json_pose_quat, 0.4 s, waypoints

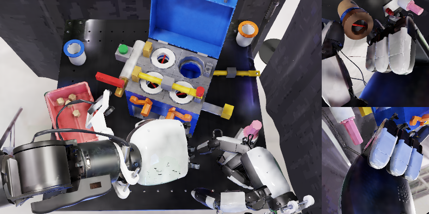R 285 -95 114, 16 99 0, -99 16 -2, 63, tips 30 114 74, 32 27 81, 25 75 6, 39 75 -6, 52 74 -22. L 299 1 149, 0 0 -100, 35 -94 0, 48, tips 22 -104 71, 21 -31 74, 23 -72 9, 39 -70 -3, 56 -67 -12. Camera 149 -8 721, 40 -1 -92, 0 -100 1
{"right": {"position": [0.285, -0.095, 0.114], "rotation": [0.543, -0.464, 0.534, 0.453], "gripper": 0.063, "thumb": [0.030, 0.114, 0.074], "index": [0.032, 0.027, 0.081], "middle": [0.025, 0.075, 0.006], "ring": [0.039, 0.075, -0.006], "little": [0.052, 0.074, -0.022]}, "left": {"position": [0.299, 0.001, 0.149], "rotation": [0.000, -0.984, -0.180, 0.000], "gripper": 0.048, "thumb": [0.022, -0.104, 0.071], "index": [0.021, -0.031, 0.074], "middle": [0.023, -0.072, 0.009], "ring": [0.039, -0.070, -0.003], "little": [0.056, -0.067, -0.012]}}

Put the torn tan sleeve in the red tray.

{"right": {"position": [0.297, -0.003, 0.112], "rotation": [0.538, -0.461, 0.538, 0.456], "gripper": 0.069}, "left": {"position": [0.298, 0.003, 0.153], "rotation": [0.001, -0.983, -0.183, 0.002], "gripper": 0.000}}
